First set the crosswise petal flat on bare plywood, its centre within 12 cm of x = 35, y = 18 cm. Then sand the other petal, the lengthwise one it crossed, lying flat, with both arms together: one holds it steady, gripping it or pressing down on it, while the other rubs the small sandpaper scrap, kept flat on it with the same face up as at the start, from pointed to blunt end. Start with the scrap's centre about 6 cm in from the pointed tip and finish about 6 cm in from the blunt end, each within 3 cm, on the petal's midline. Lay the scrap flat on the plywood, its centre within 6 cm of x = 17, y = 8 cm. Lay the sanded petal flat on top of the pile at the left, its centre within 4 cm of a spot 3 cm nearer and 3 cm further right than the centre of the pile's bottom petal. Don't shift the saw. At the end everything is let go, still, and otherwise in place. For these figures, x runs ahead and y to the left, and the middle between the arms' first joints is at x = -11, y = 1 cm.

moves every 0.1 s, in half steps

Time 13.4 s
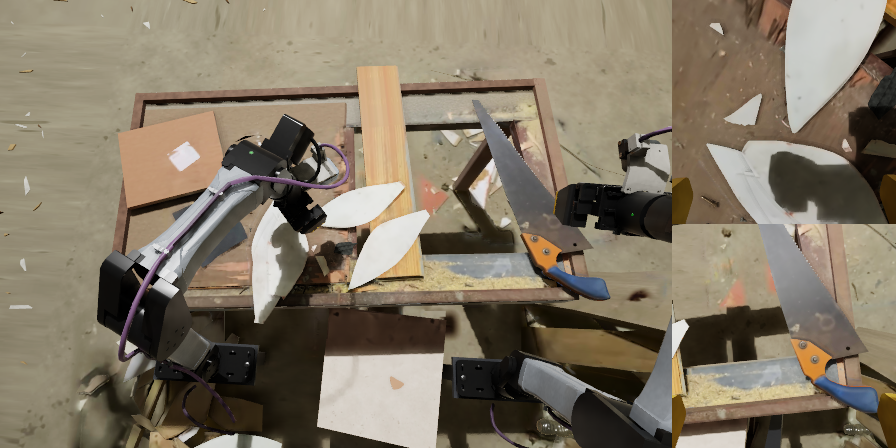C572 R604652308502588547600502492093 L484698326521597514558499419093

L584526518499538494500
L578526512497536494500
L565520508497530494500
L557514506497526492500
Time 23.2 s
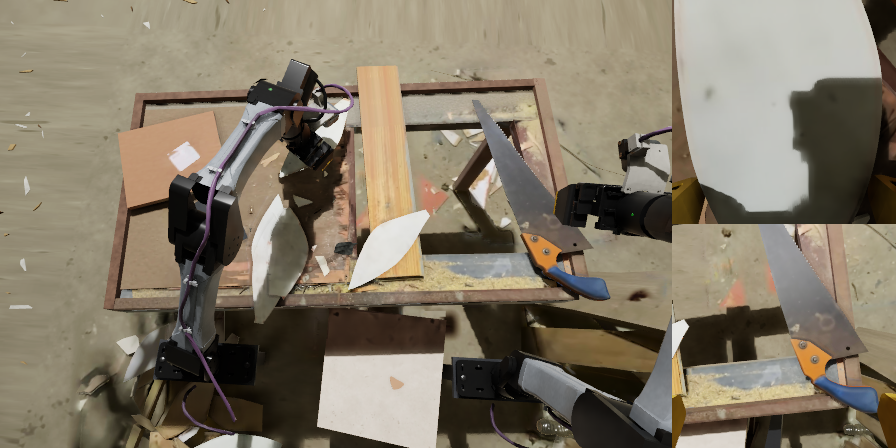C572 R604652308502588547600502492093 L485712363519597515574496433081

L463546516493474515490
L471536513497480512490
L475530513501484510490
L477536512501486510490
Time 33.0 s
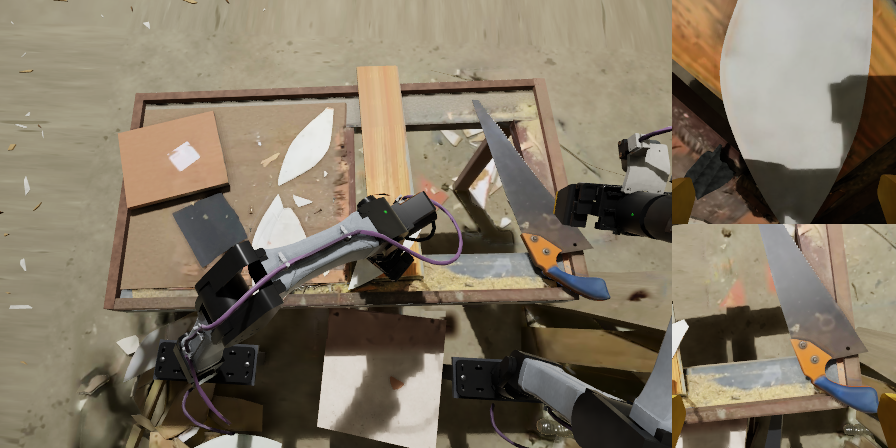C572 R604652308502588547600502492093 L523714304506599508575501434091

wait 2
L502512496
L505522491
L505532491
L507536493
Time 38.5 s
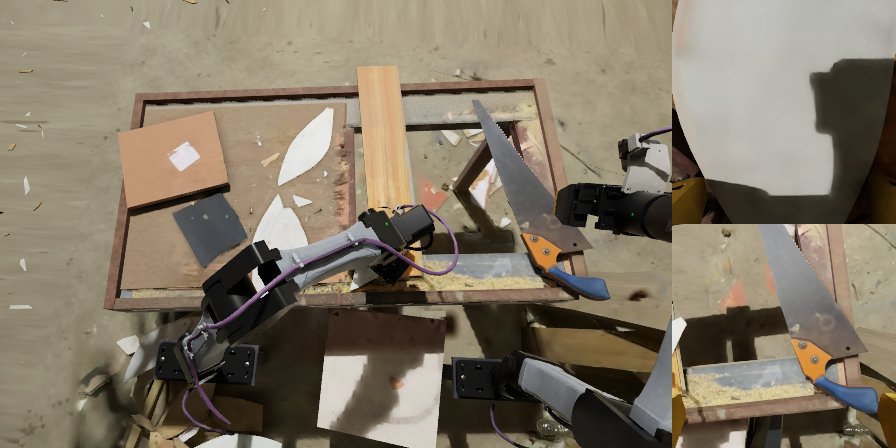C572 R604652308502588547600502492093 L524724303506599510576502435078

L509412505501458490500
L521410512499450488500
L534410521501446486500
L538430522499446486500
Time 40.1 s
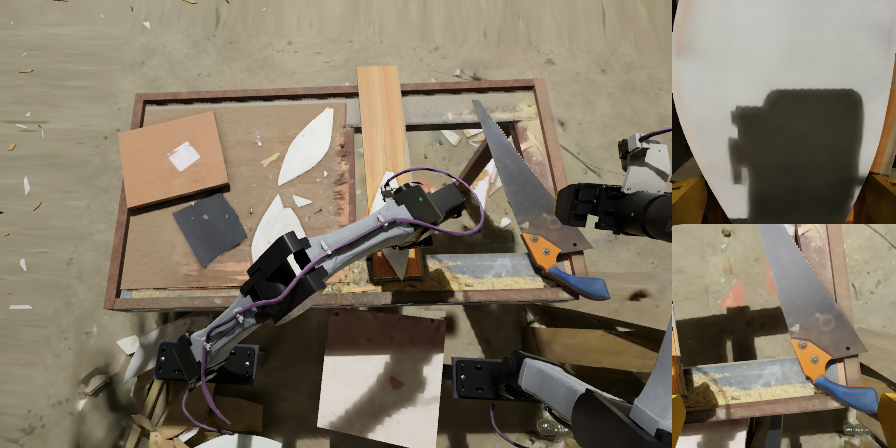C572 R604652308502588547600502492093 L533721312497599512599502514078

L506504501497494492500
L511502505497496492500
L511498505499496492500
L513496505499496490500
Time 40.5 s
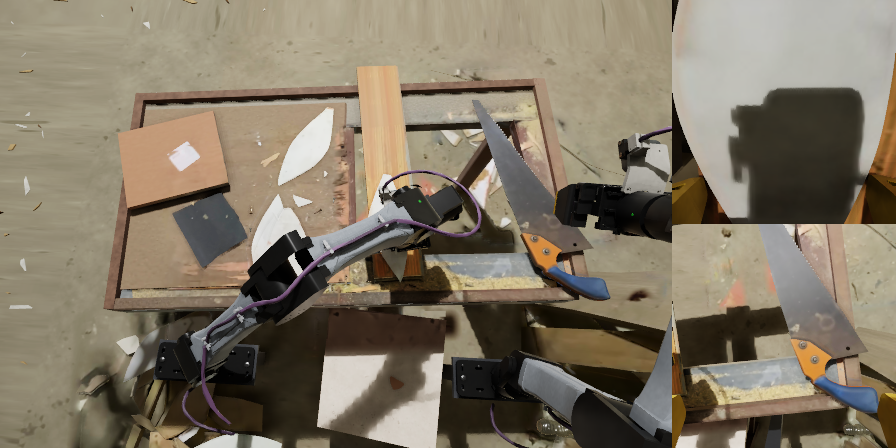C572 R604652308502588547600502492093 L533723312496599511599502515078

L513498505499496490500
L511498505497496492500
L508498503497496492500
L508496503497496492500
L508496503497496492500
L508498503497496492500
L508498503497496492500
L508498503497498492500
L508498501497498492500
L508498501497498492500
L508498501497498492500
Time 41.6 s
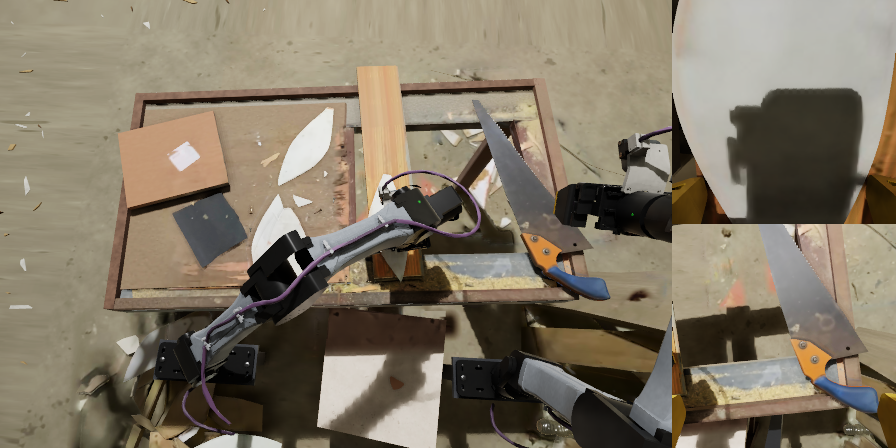C572 R604652308502588547600502492093 L533723312497599512599502515078

L508496503497498494500
L508496501497498494500
L508496501497498494500
L508496503497498494514
L508496503497498494513
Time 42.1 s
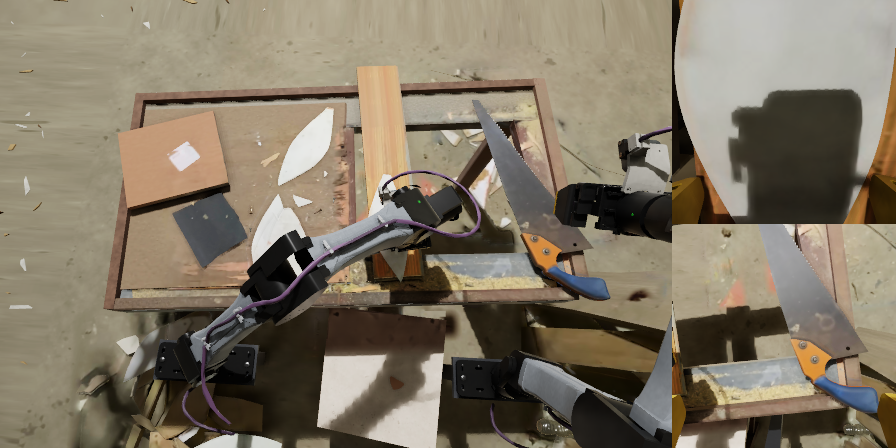C572 R604652308502588547600502492093 L533723312497599512599501515082

L508496501497498494509
L506496499495498494500
L506496497496498496500
L506496495
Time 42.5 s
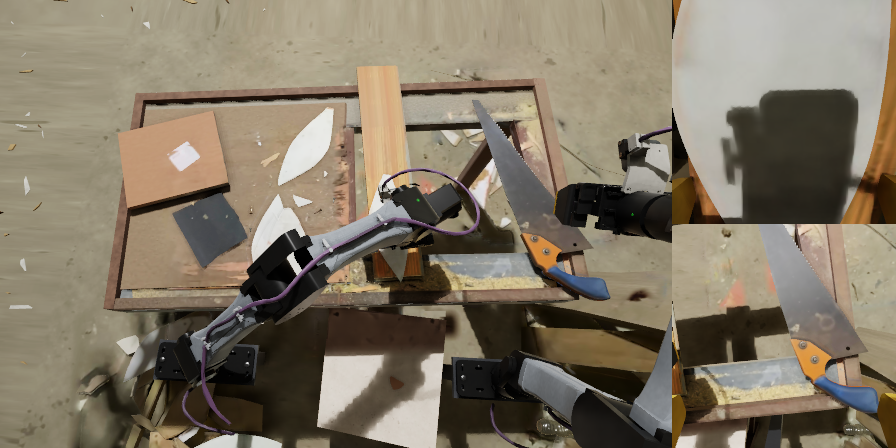C572 R604652308502588547600502492093 L533723313498599512599500517090

L506482495497500494500
L506468495501500492500
L504442498505510489500
L504416500507518487500
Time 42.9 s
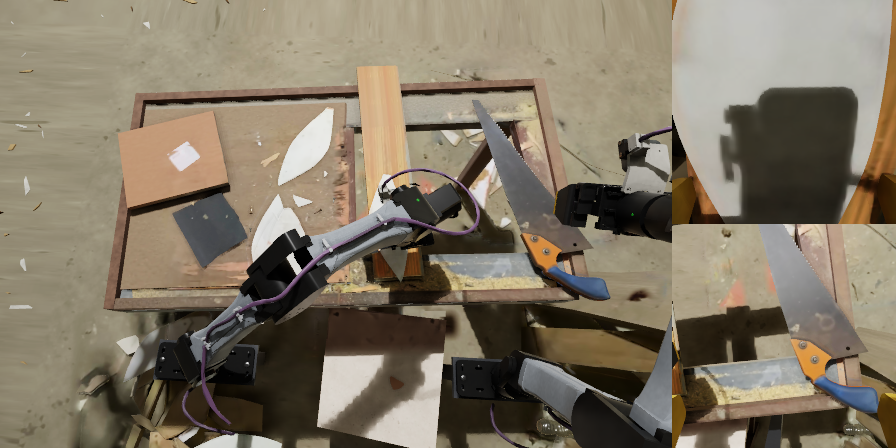C572 R604652308502588547600502492093 L534723313499599512599499516090

L502402500507534489500
L502394500507548489500
L494398497507556493495
L487402495506562495495
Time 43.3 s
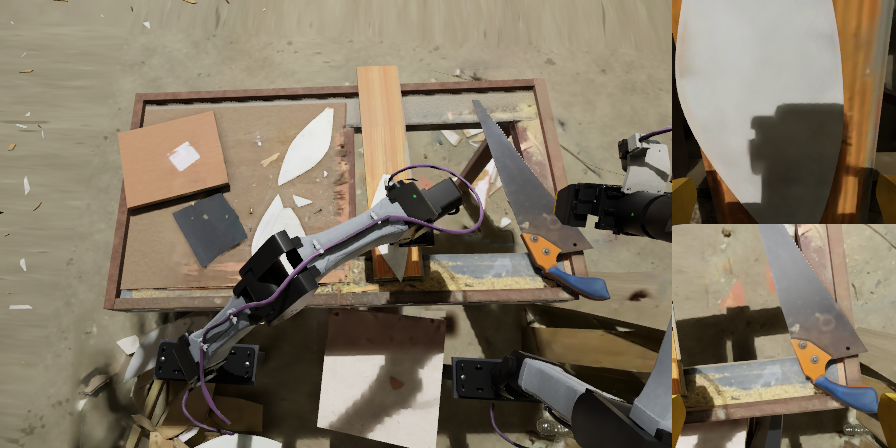C572 R604652308502588547600502492093 L534718313503599513600497502089

L477410492506564495490
L469416491506566495490
L458430486504566498490
L454444484504566498490
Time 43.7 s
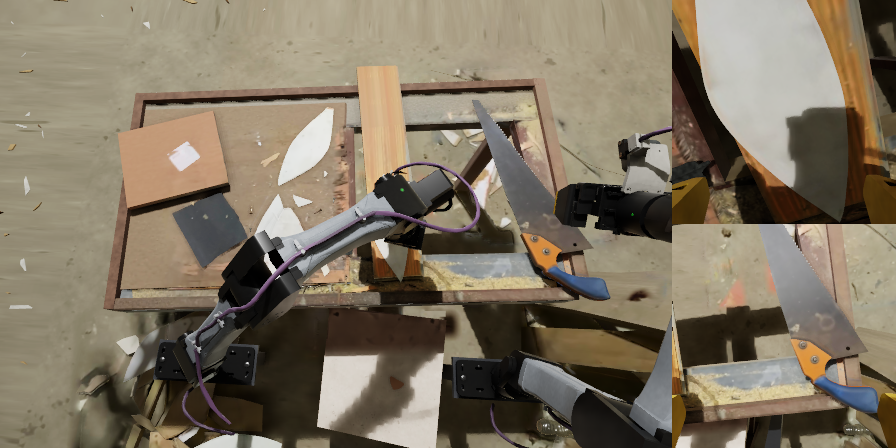C572 R604652308502588547600502492093 L529710313506599511596498472074

L454454484506568495490
L456458486505568493490
L465454491509568489490
L469454495509568487490
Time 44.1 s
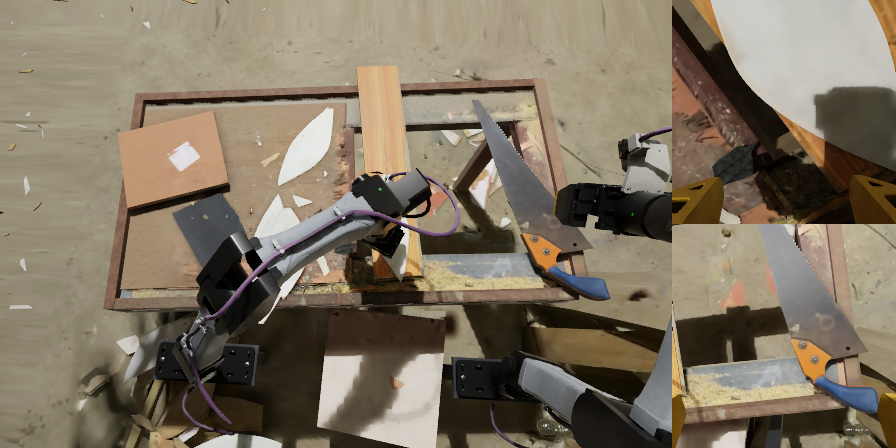C572 R604652308502588547600502492093 L520711311504600507586500449061

L469456493509568487490
L467458493509568489490
L469462493509568489490
L471464493509568489492
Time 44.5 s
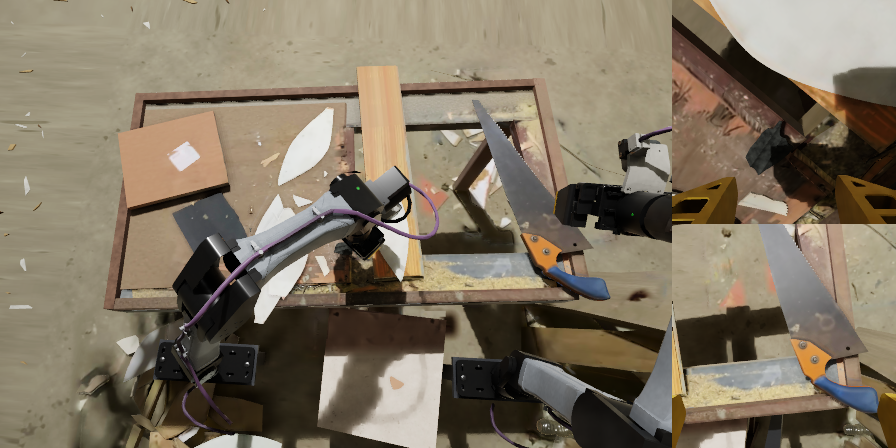C572 R604652308502588547600502492093 L512710309506600504566499425045

L477470492509570487500
L481476492509570487500
L489486493509570487500
L495490494509568487500
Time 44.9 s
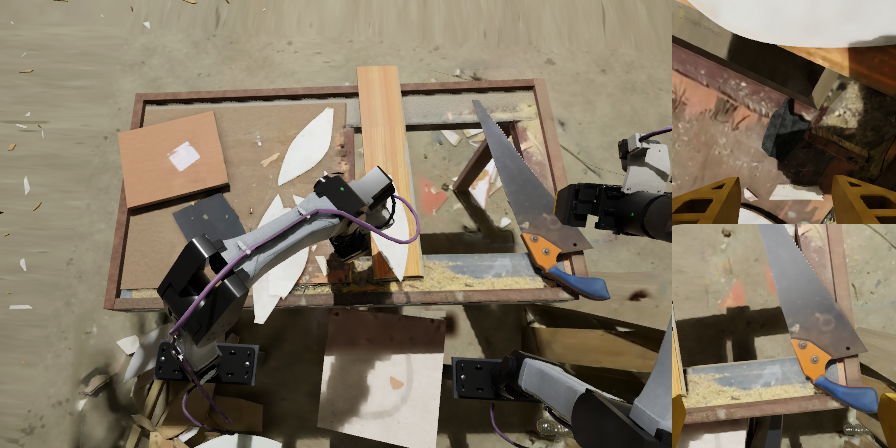C572 R604652308502588547600502492093 L507712308507600502546498411043

L504484498509552487500
L508484499509544487500
L512482501509540487500
L510486499507536487500
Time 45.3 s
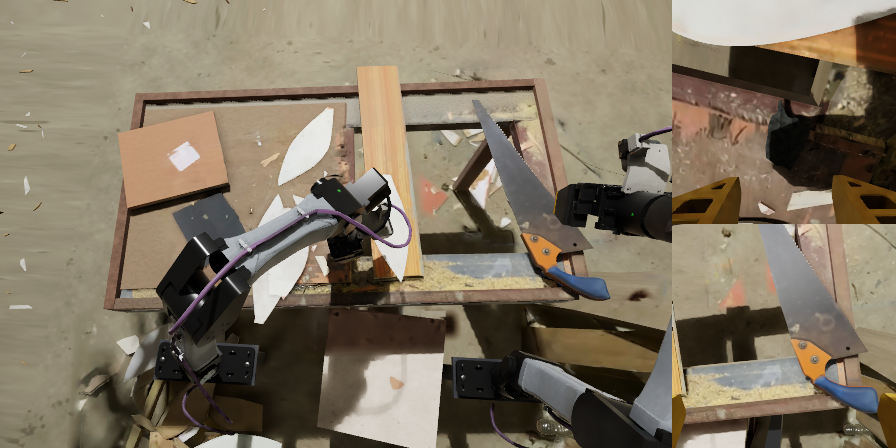C572 R604652308502588547600502492093 L507715308509600501524499403043

L510488497505534489500
L508488497505528489500
L508492497503528490500
L508496495503528492500
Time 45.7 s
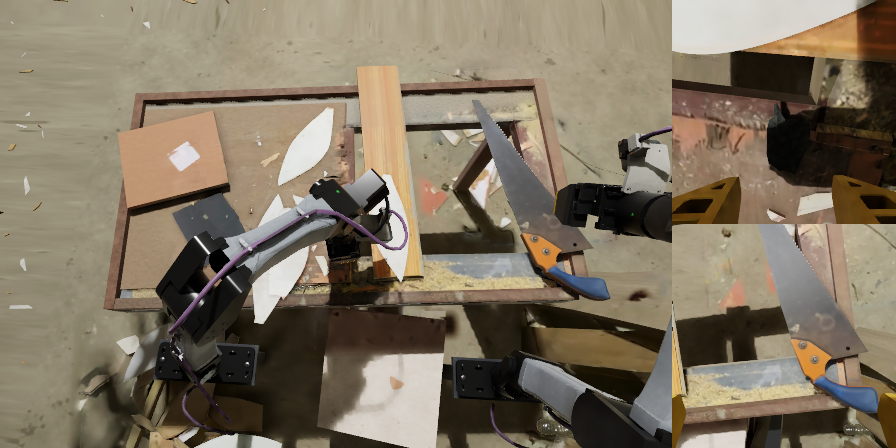C572 R604652308502588547600502492093 L506716308510600500514499401043

L508494497503524492500
L508492495503518492500
L508490495501514492500
L507488493501510492500
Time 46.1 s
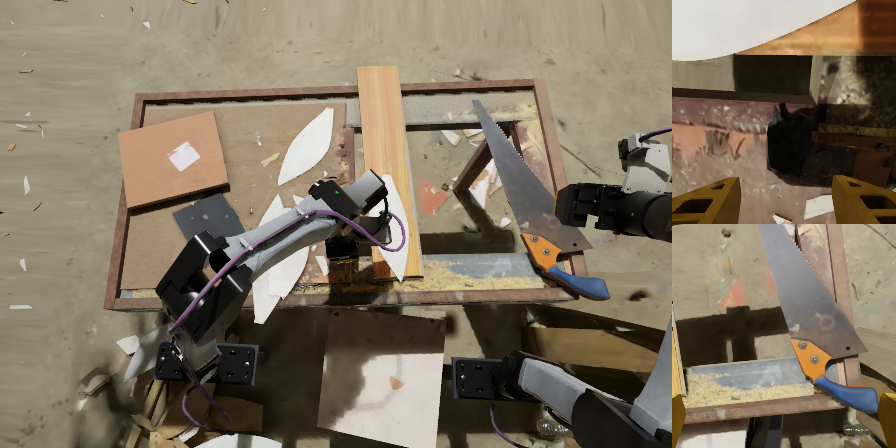C572 R604652308502588547600502492093 L506717309510599501508500400043

L508486495501510492500
L508486495499508494500
L508484495501506494500
L506484497501504494500
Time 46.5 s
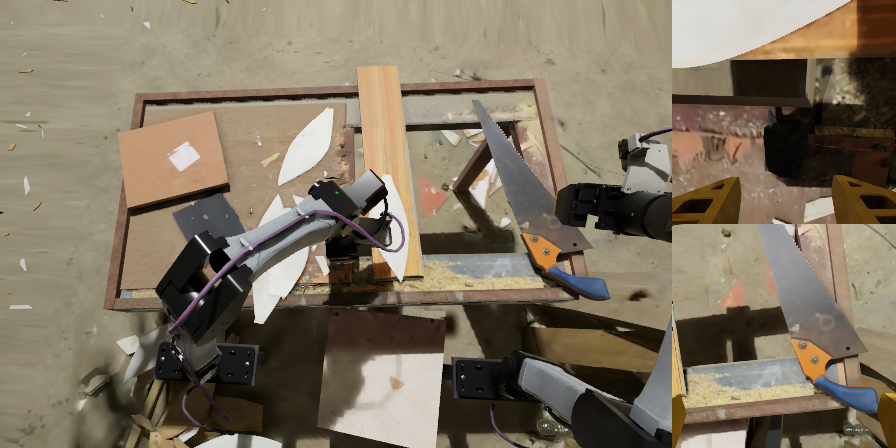C572 R604652308502588547600502492093 L507717308511599500505499400043

L506486499502502496500
L502486500
L502490500
L502492500
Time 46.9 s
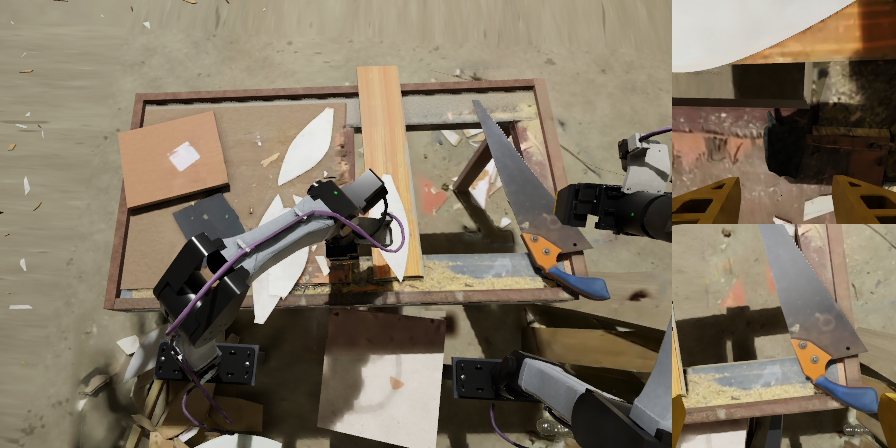C572 R604652308502588547600502492093 L507716308513599500504499400043

L502496502
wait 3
L502512502
L504524504502502500500
L504538502
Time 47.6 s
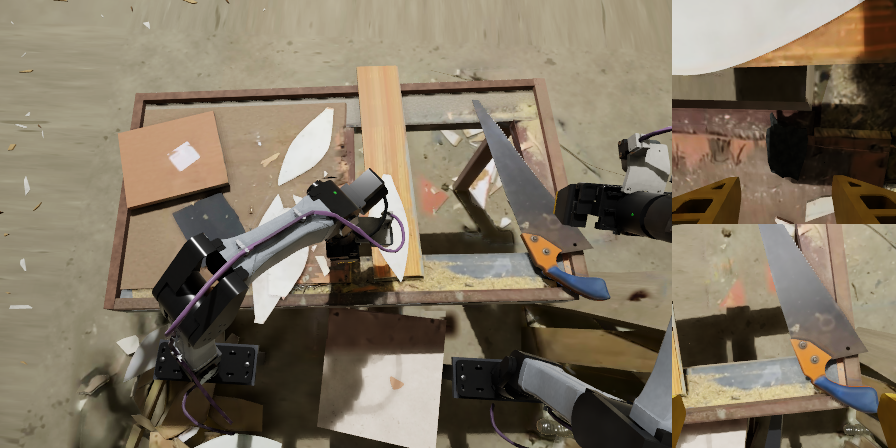C572 R604652308502588547600502492093 L508716308514599501504500400043

L500548500
L498552498498504502500
L498552498
L498550496496504504500
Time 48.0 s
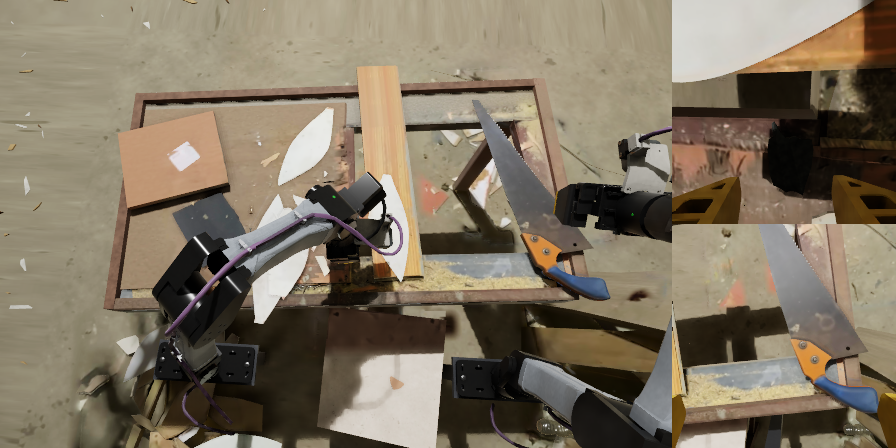C572 R604652308502588547600502492093 L508718309516599502504502400043

L498550496494502505500
L495554494495502507500
L493552493493502507500
L491552493493502507500
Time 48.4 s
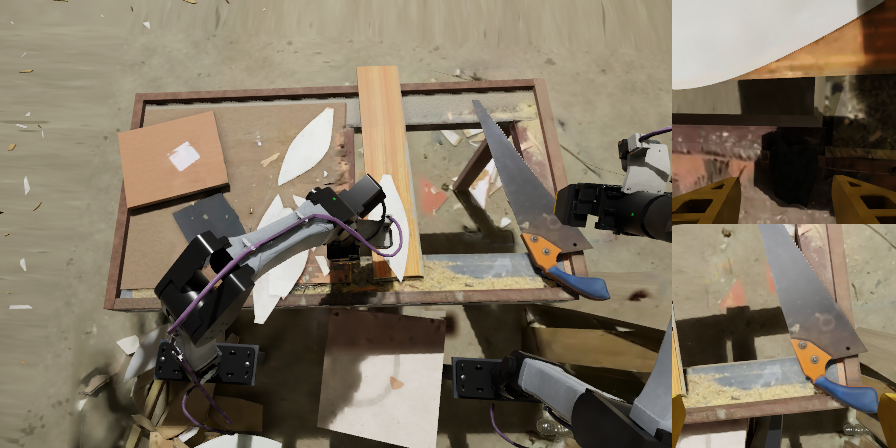C572 R604652308502588547600502492093 L509720309517599503503502400043

L493552493493502507500
L493548493493502507500
L491546491493502509500
L491540491493502509500
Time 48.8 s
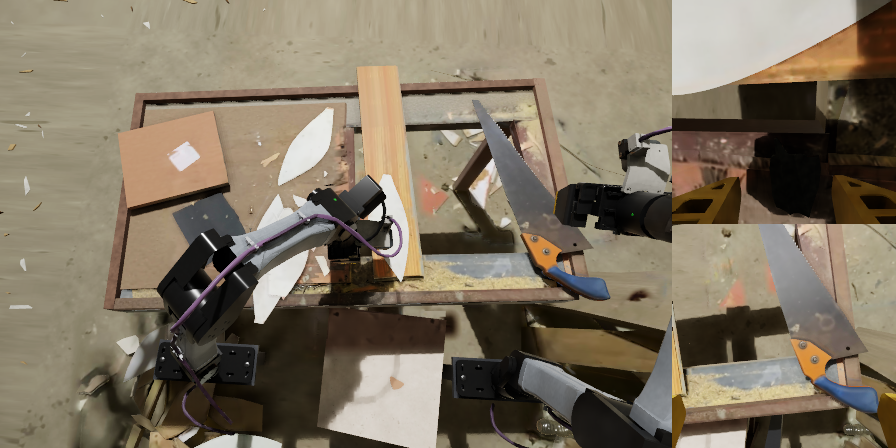C572 R604652308502588547600502492093 L509722309517599503503503400043

L489540491493500509500
L489538491493500509500
L489538491493500509500
L489534491495500507500
L493520493
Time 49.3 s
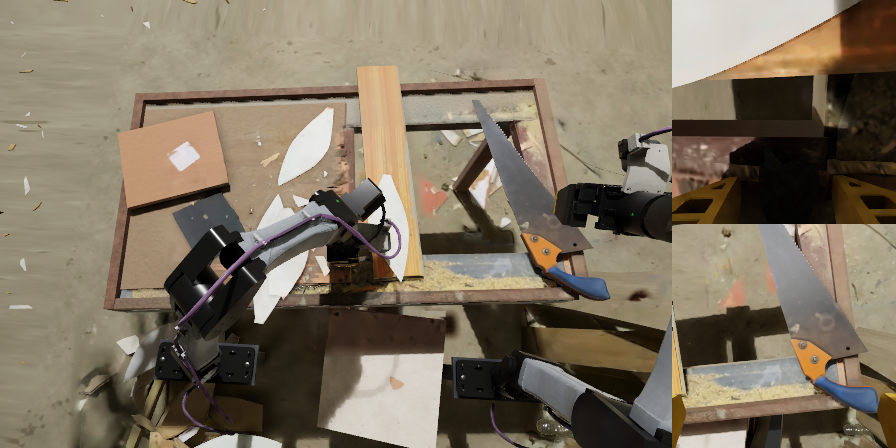C572 R604652308502588547600502492093 L508726308514599500503500400043

L498506498
L498506498
L498506498
L498506498
L498506498
L498506498
L498506498
L498506498
L498506498
L498506498
L498504498500500502494
L498504498500500502494
L498504498500500502488
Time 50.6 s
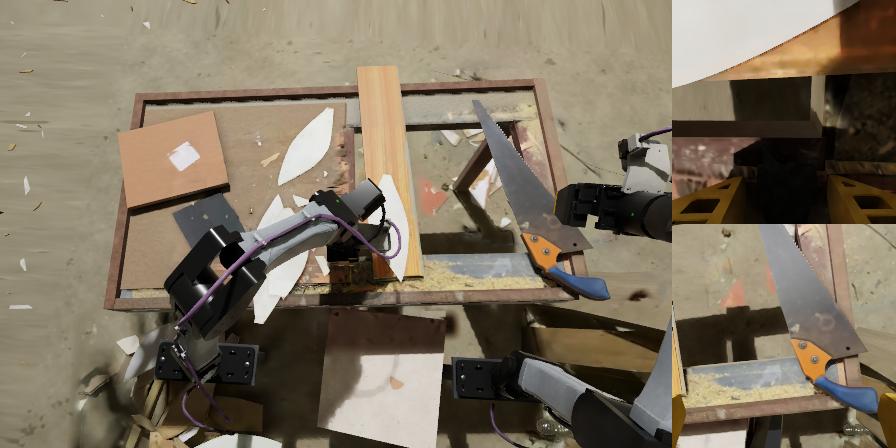C572 R604652308502588547600502492093 L508726308514599500503499400036

L496504500500500502488
L496504500500500502488
L496504500500500502488
L496502500500500502494
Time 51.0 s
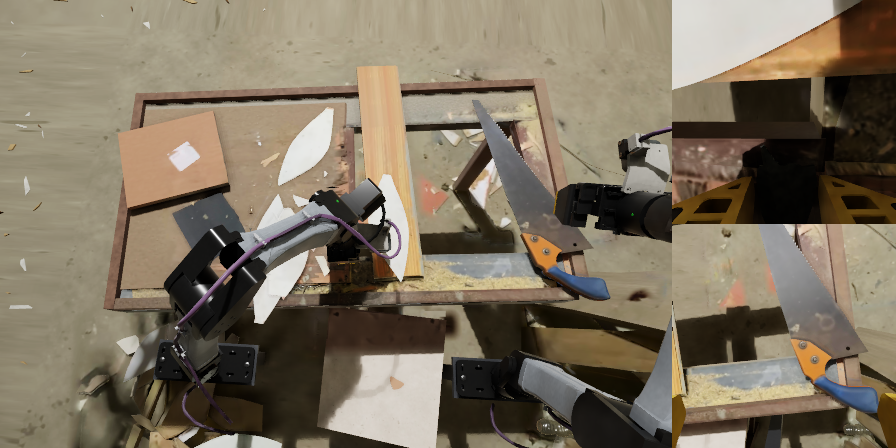C572 R604652308502588547600502492093 L508726308514599500503499400029

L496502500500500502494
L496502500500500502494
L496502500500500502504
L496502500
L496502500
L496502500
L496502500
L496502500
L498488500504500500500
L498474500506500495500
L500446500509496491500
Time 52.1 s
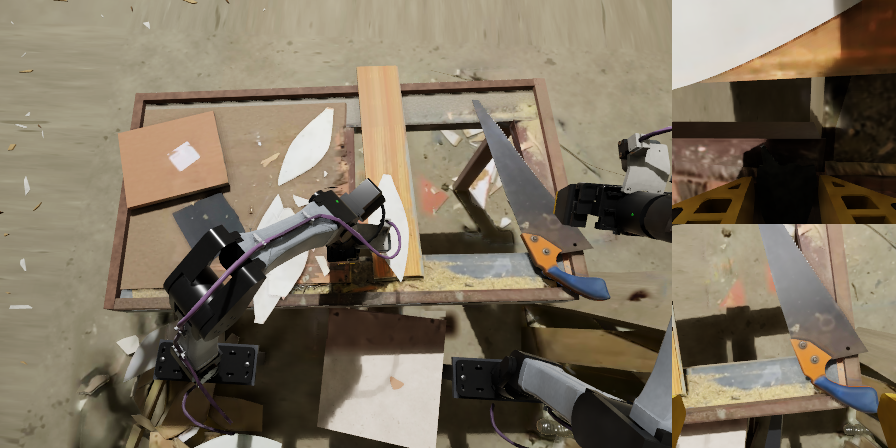C572 R604652308502588547600502492093 L508726308515599500503500400029

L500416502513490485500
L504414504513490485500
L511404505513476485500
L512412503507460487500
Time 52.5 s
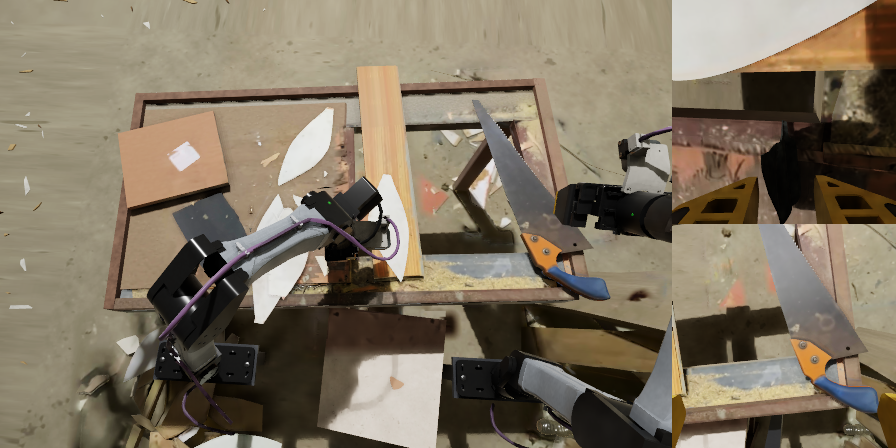C572 R604652308502588547600502492093 L508719309518598506507504400024

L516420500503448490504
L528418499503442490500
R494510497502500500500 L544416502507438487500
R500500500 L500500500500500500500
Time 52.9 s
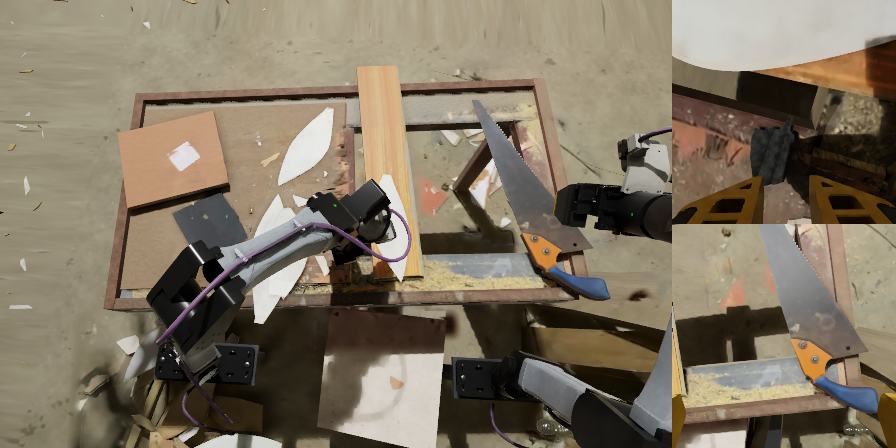C572 R604653308502589546600502492093 L510716308517598509528504404019

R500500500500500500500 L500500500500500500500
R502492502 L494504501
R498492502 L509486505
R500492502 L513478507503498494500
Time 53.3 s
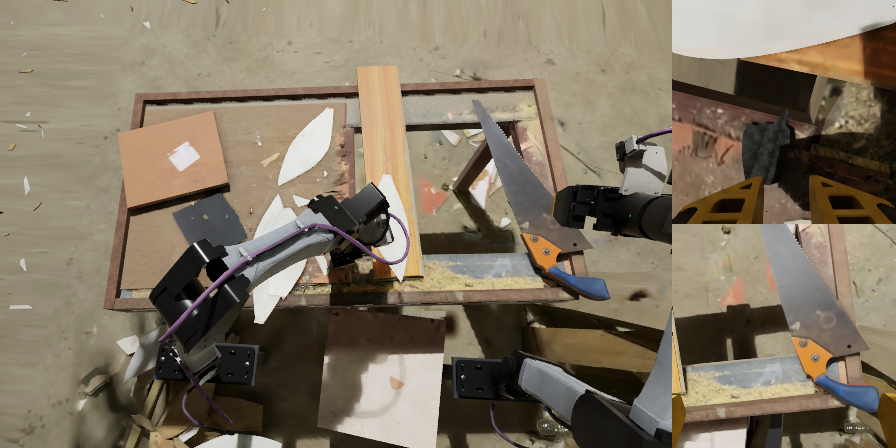C572 R604654307502589546600502492093 L508719307514599507526503404019

R500492502 L513478507503498494500
R502492502 L511476507505498487529
R500492502 L509474507506500481529
R500494502 L503474508507502469517
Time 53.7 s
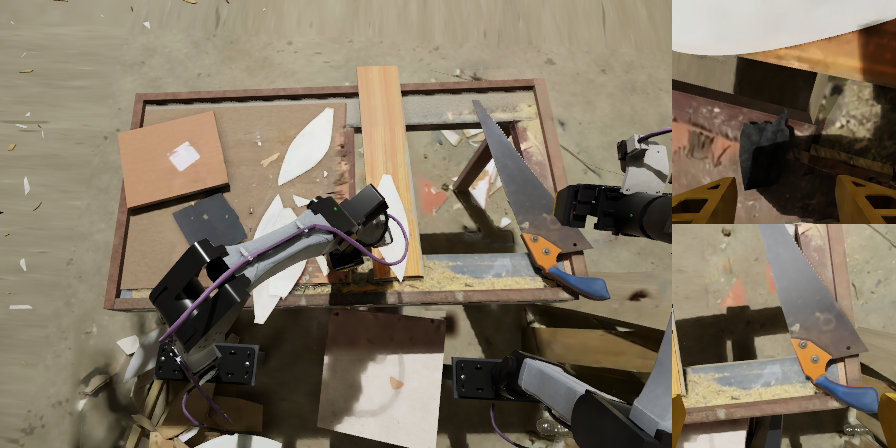C572 R604653308502588547600502492093 L508720307514599507526503404047

L503464510511504453500
L512450517514506438500
L526442522517510430500
L536442523519514428500
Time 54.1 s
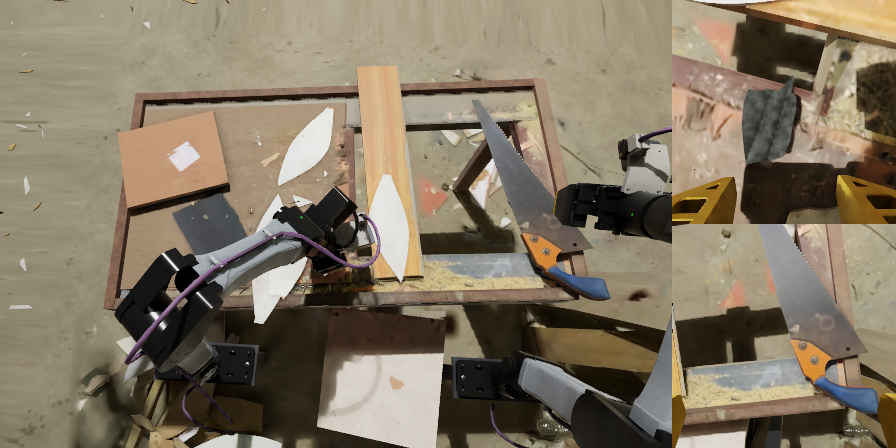C572 R604652308502588547600501492093 L502721306528596509528500404047

L538444520521516426500
L536444521521516426500
L536440523523516423500
L539438524525516423500
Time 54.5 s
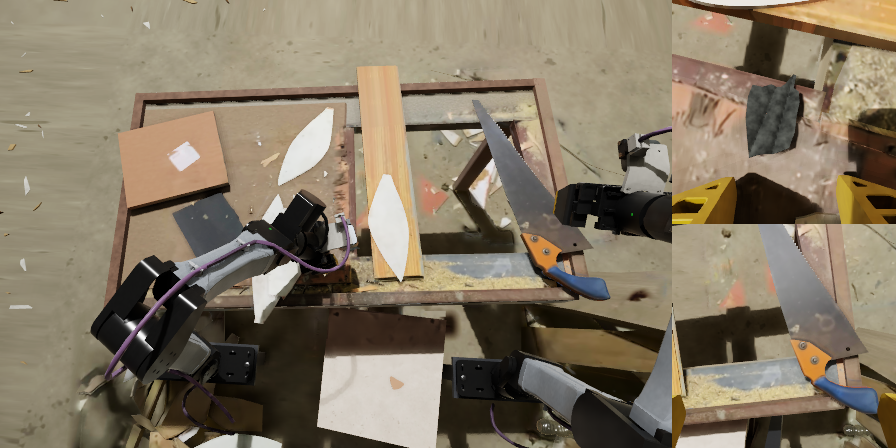C572 R604653308502588547600502492093 L500723306553584511526496404047

L539434524527518423500
L539432524529518423500
L537430525531518423500
L536432521530518433500
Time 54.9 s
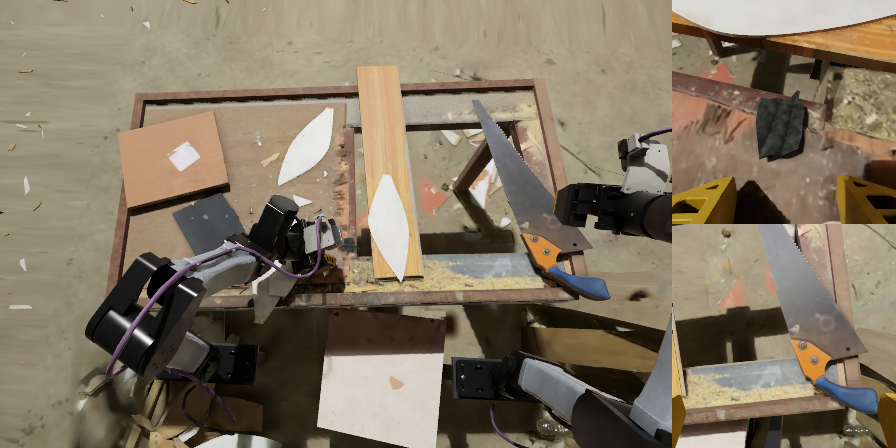C572 R604653308502588547600502492093 L499723308574566514523495403047

L534440517525518443500
L534440515520516456500
L529442513517512466500
L523448510512510475500
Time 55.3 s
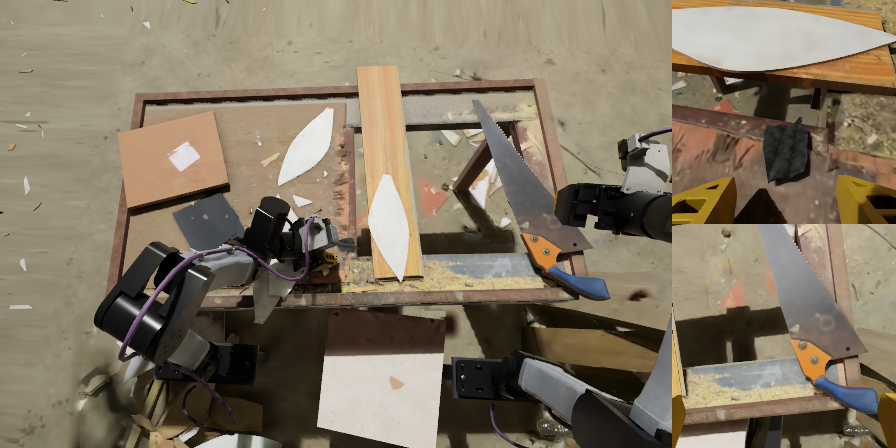C572 R604653308502588547600502492093 L502721309583554515519499402047

L519456504508508481500
L514464503504506483500
L512466503505506485500
L510470501503504488500
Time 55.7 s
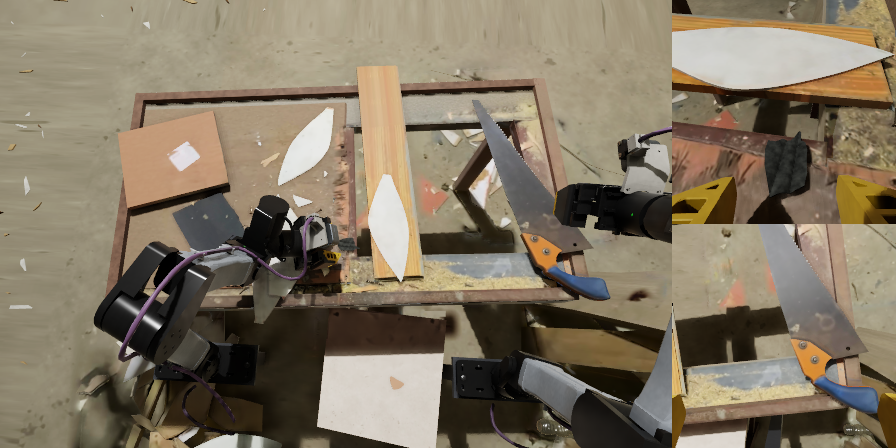C572 R604653308502588547600502492093 L503718310586550514517500401047

L508476501503502490500
L506482501503502494500
L502488502
L500492502
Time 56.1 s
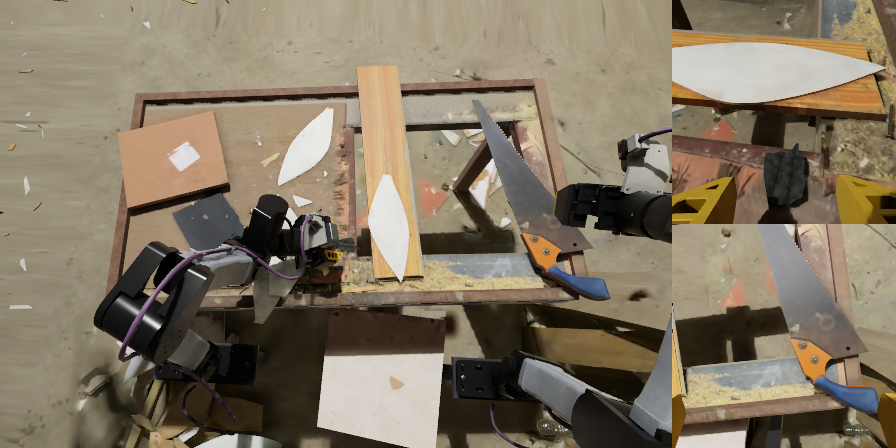C572 R604653308502588547600502492093 L504717309587547513515499401047

L500494502
L500496502
hold
hold
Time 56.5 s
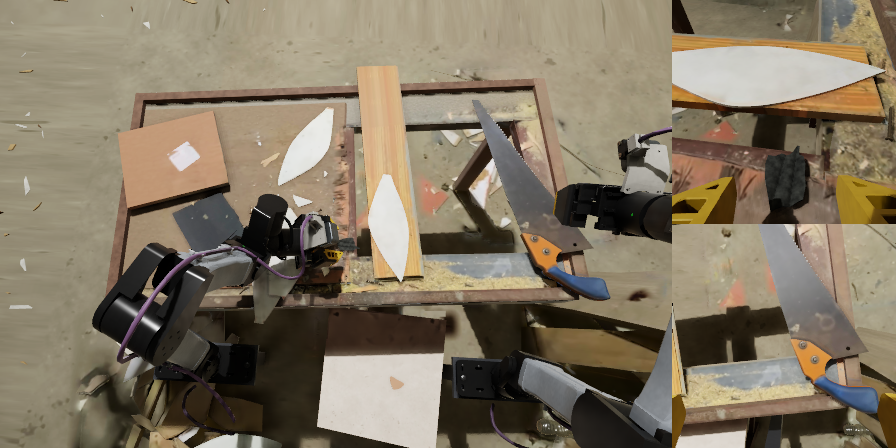C572 R604653308502588547600502492093 L504716310588546514515500401047

hold
L506508501500500502500
L512514503498502504500
L521524506499504506500
L525532510497504508500
L527534509497504508500
L525532510499504508500
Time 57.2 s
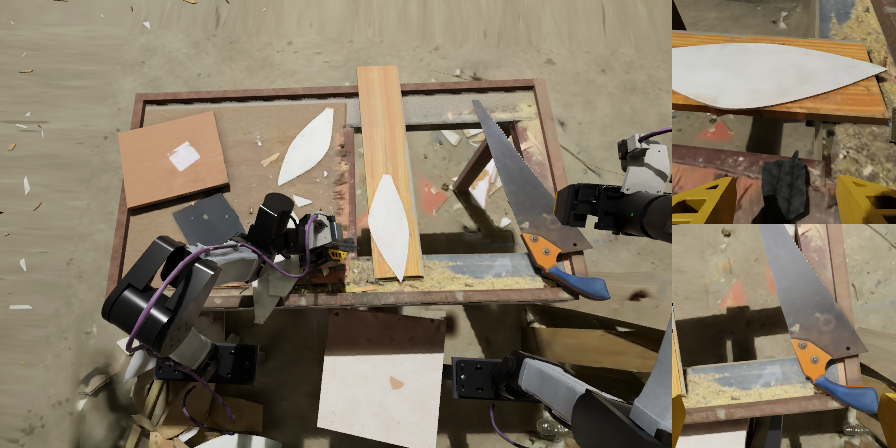C572 R604653308502588547600502492093 L506718310588547511513498401047

L519532510501502508500
L519532512501500508500
L515528511501500508500
L513526513503500508500
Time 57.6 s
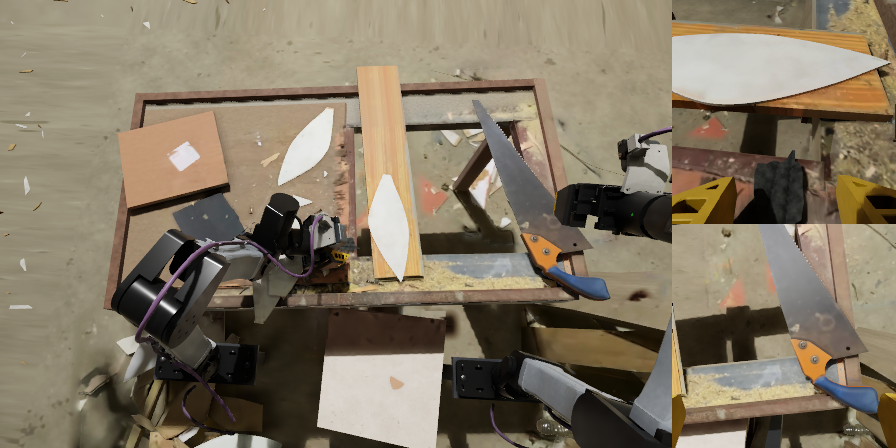C572 R604653308502588547600502492093 L508720309587549509512497401047

L514526515505498506500
L511530513505498506500
L511530511505498506500
L511524511505498506500
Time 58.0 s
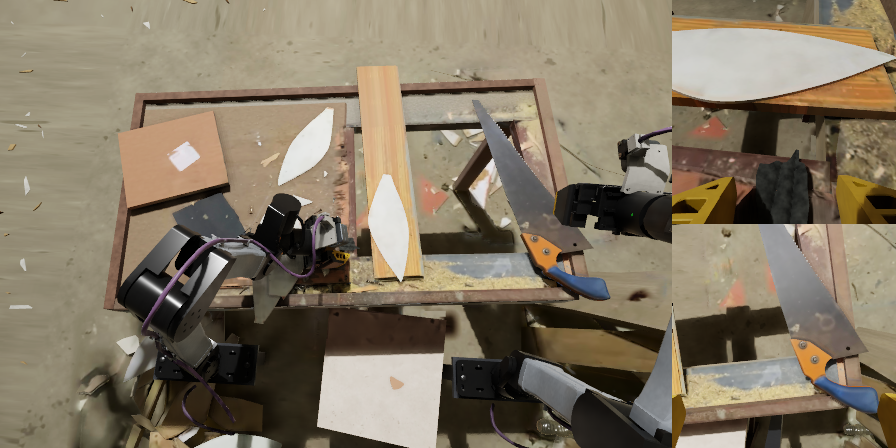C572 R604653308502588547600502492093 L508722310587549509512497401047

L509520511505500506500
L509518509503500506500
L509518509503498506500
L507518509
L507518509503498506500
